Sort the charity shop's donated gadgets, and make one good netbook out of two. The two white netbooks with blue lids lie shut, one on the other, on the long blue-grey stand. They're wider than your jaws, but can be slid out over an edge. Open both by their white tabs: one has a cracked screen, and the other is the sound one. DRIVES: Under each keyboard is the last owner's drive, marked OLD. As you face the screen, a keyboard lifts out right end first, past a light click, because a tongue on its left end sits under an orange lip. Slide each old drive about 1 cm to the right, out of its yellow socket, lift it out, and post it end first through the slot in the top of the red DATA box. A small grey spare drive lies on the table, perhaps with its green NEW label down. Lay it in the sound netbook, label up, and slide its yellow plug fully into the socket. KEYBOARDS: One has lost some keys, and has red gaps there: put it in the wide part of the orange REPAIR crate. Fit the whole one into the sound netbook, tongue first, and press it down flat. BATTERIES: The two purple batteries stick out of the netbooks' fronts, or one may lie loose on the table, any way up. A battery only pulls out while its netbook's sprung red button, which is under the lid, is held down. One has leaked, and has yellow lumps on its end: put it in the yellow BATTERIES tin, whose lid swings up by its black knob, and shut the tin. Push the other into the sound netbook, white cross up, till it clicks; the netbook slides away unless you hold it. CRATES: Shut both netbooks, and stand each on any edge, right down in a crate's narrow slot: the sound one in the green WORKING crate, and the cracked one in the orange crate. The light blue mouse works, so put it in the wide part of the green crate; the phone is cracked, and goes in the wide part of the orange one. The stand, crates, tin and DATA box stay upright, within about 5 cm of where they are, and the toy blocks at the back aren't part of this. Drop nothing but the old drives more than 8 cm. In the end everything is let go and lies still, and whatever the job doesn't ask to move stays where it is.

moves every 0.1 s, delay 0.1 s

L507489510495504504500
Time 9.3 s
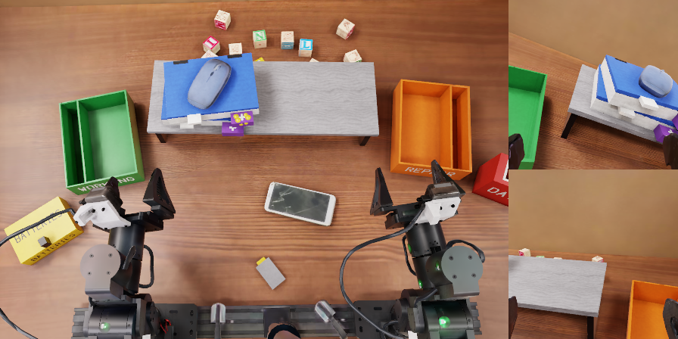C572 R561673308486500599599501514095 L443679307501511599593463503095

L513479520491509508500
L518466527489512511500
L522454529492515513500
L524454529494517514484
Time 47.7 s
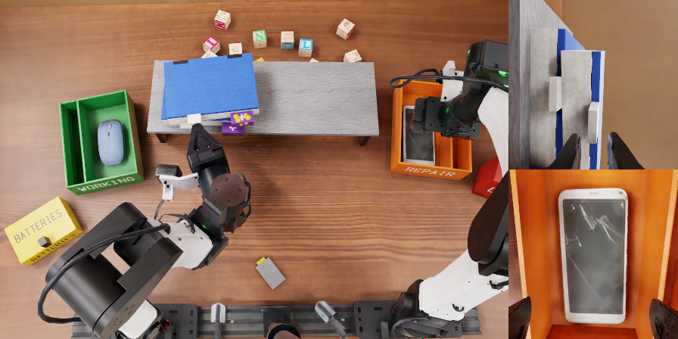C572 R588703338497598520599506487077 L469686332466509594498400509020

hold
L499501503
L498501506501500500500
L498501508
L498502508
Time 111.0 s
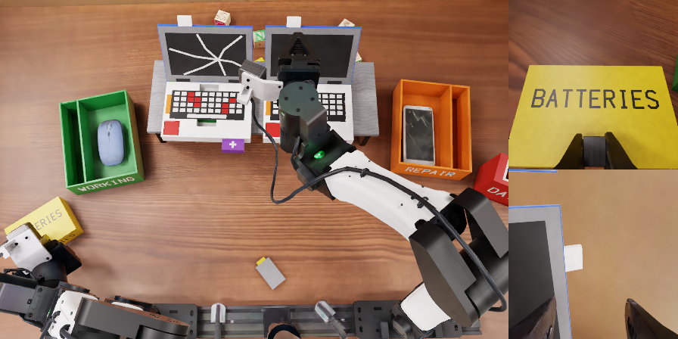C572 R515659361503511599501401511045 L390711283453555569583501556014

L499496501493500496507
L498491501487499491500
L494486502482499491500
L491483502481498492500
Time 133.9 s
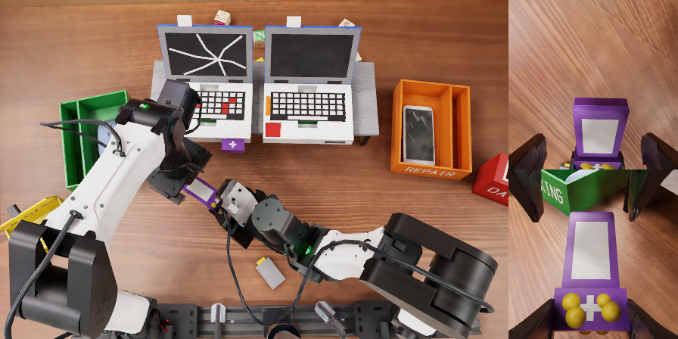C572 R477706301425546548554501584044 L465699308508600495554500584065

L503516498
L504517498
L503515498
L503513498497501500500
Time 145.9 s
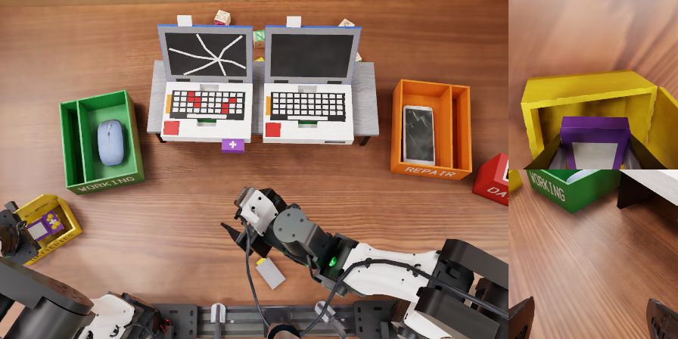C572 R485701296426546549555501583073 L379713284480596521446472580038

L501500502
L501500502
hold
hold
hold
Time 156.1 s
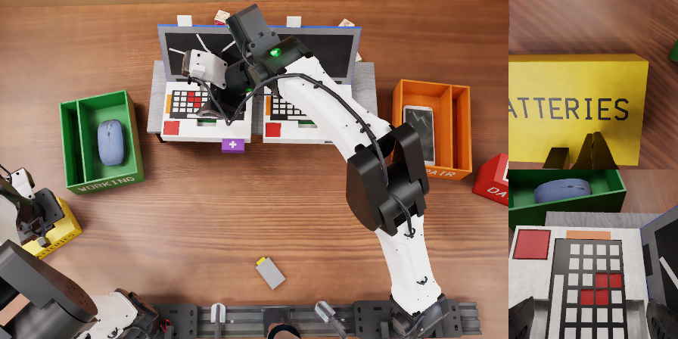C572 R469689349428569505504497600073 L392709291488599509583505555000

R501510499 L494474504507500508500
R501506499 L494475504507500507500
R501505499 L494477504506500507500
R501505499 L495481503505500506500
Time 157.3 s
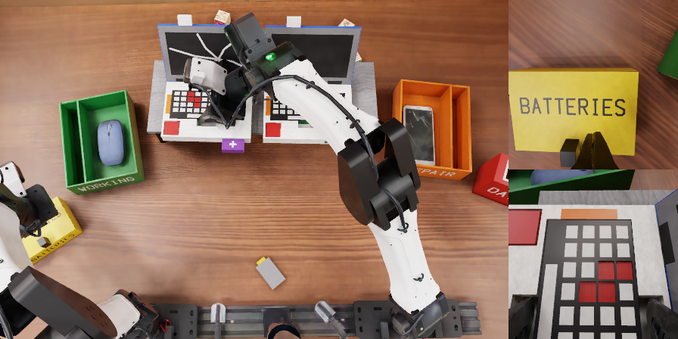C572 R469696349429571502504501600073 L390701293479596518583508555000

L498497501
hold
hold
hold
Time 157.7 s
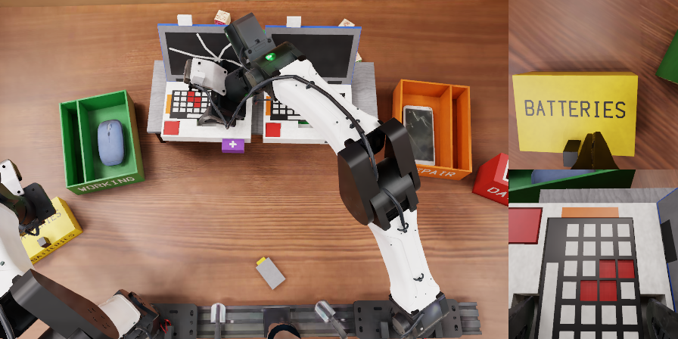C572 R469697349430571501504502600073 L390700293478596518583508555000

R500498501
R500498501
R500498501
R500498501
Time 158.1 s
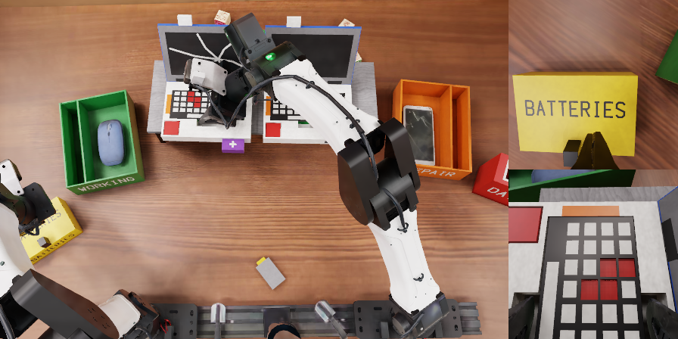C572 R469697349430571501504502600073 L390700293478596518583508555000

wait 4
R500499500500501500460
R500499500500500500460
R500500500500500500460
R500499501500500501460
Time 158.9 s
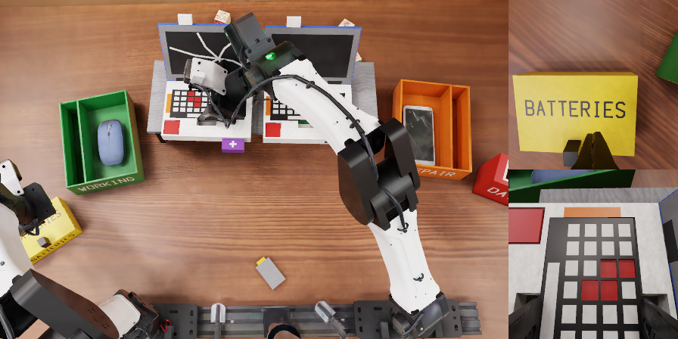C572 R469696349430571501504502600064 L390700293478596518583508555000

R500500500500500501460
R499496500500501493490
R499492500500501485490
R498493502502500488490
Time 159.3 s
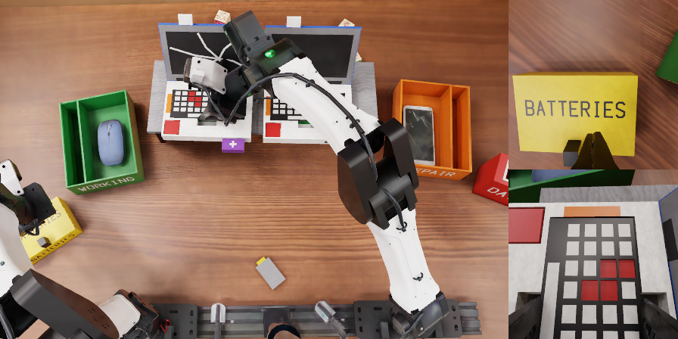C572 R470696349433574500505504600064 L390700293478596518583508555000

R496497504504499494490
R495500500503499498490
R496500499503499499490
R496500499503498499490
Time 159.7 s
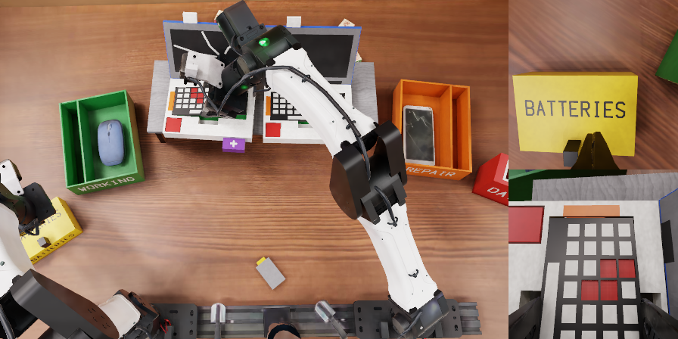C572 R471694350439579501507504600064 L390700293478596518583508555000

R496501498502498499490
R496500499
R496500499
R497501499
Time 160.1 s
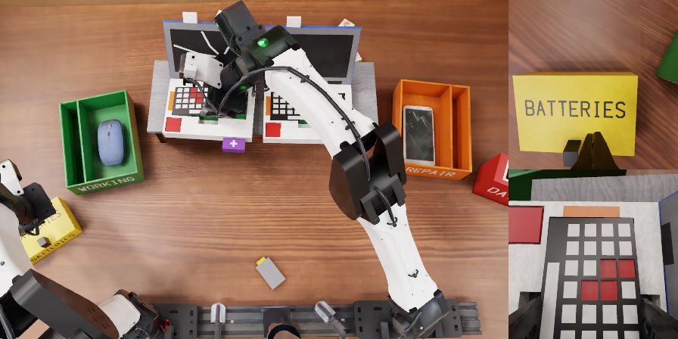C572 R470694351440580502506502600064 L390700293478596518583508555000

R498501498
R498501498
R498501498
R498501498
R499501498
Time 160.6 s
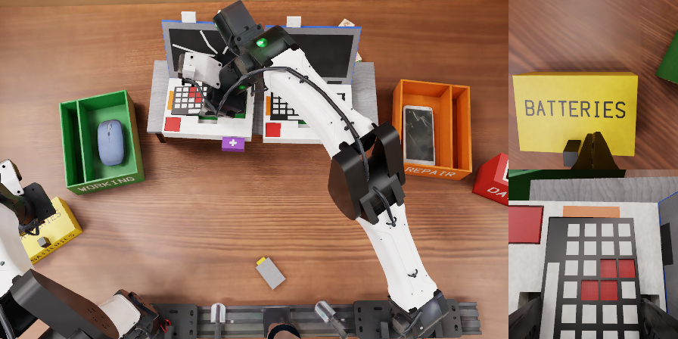C572 R470694351440580502505501600064 L390700293478596518583508555000

R499501498
R499501498
R499500498
R499501498
R499501498
R499500498
R499501498
R499500498
R499501498
R499500498
hold
R503502498501501502490
R505503498501502504490
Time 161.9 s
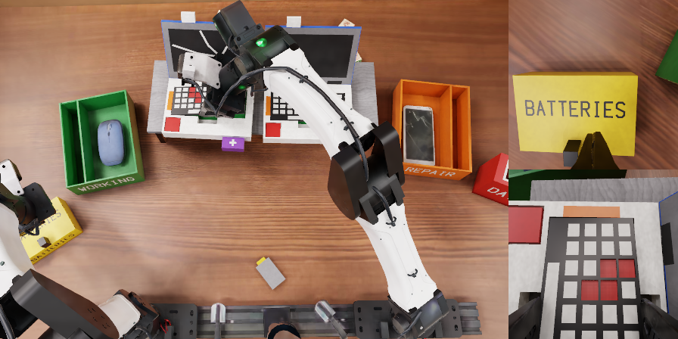C572 R469694351439579502505501600064 L390700293478596518583508555000

R509503497501502503490
R515501497500503499490
R518500497499503498490
R520500498499503497490
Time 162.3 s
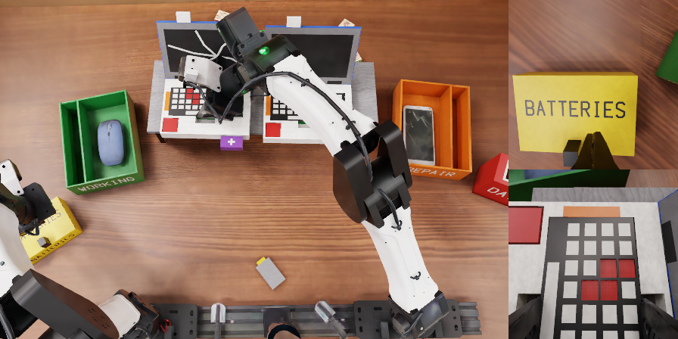C572 R468696350434575503504500600064 L390700293478596518583508555000

R520499500499503497490
R519499501500503497490
R517499501501503497490
R516499501501502497490
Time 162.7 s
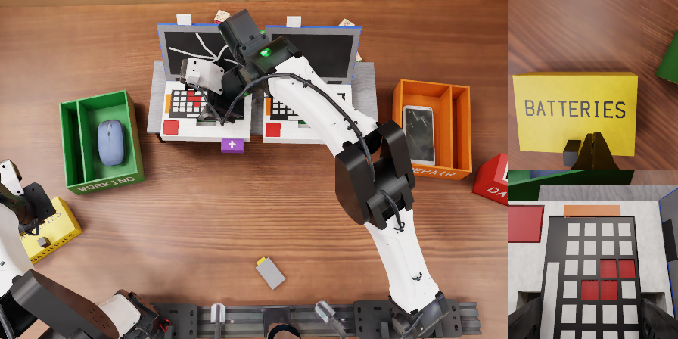C572 R469696349434575502504501600064 L390700293478596518583508555000

R515499502501503496490
R515499502501503496490
R515498503501503497490
R514498504501502497490
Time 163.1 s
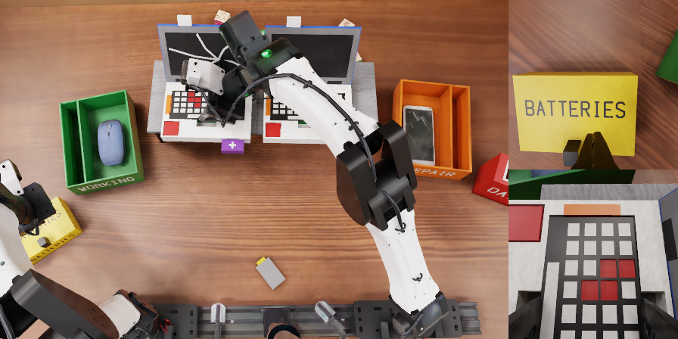C572 R469696348434575502504501600064 L390700293478596518583508555000

R511498505501502497490
R508498505502502498490
R506498505502502499490
R504499504
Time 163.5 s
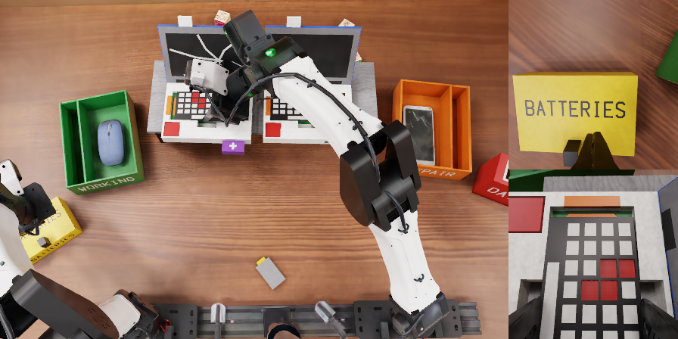C572 R472695348435576501504502600064 L390700293478596518583508555000

R502499504
R501499504
R501499504
R501499503
R501499503
R501499503
R501500503
R501500503
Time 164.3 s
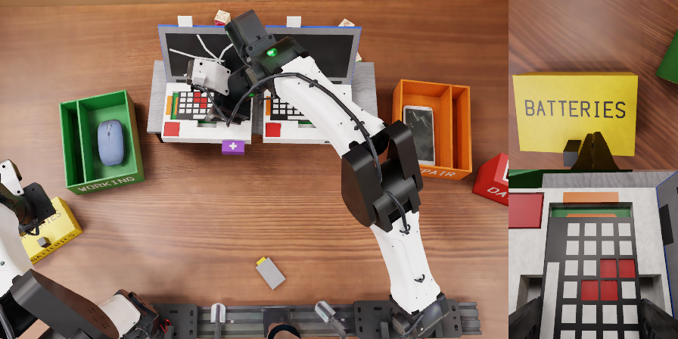C572 R472695348436576502505501600064 L390700293478596518583508555000

R501499502
R501499502
R501500502
R501499502
R501499502
hold
R500490501502500501490
R500481501503500502490
R505465499505502505490
R507450495506503508490
R517452488504507508490
R522460481500510507490
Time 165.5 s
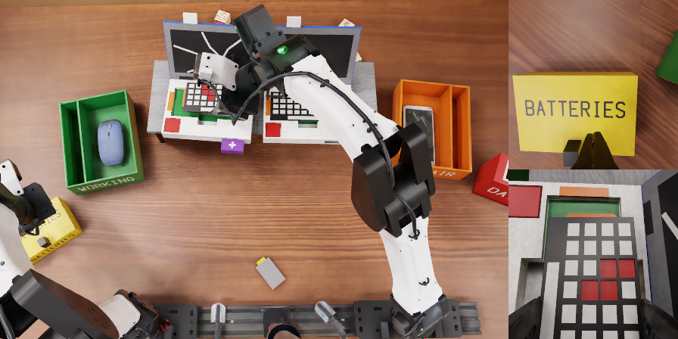C572 R478690351437577512511494599064 L390700293478596518583508555000

R522476476495510506490
R524486476492511505490
R526489476492512505490
R524487477493512505490
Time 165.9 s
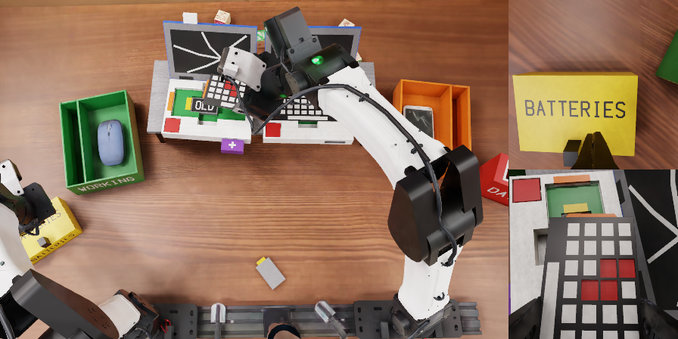C572 R490683347440577522526493596064 L390700293478596518583508555000

R523483478494513506490
R523482478494513506490
R522486479494512506490
R524488481494512506490
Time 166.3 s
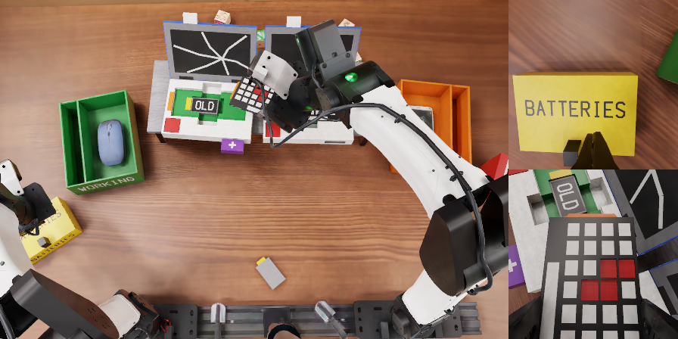C572 R504680342445578530544496590064 L390700293478596518583508555000

R526490482494513506490
R523491484494512506490
R524492486494512506490
R525494486494512505490
